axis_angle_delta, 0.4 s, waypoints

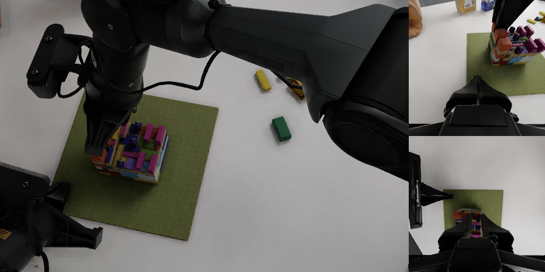R 330 46 71, 2 23 -97, 88 -46 -9, 19. L 272 132 13, 62 -40 -68, -54 -84 0, 0. Camera 8 -3 688, 39 -9 -92, -27 -96 -2

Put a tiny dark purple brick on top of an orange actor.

right position: 0.2 -0.2 0.8; rotation: 0.37 -0.72 -0.59 0.9; gripper: 2.0
left position: -0.4 0.3 -0.6; rotation: 0.44 0.90 0.03 1.9
